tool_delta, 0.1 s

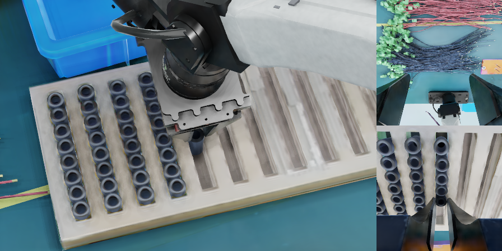R 12 777 435, -8 94 32, 97 -1 26, 16. L -414 504 213, -15 87 48, 95 0 31, 87. Camera 821, 1 87 49, 100 -1 0

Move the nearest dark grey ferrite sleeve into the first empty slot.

R502499490500500500492
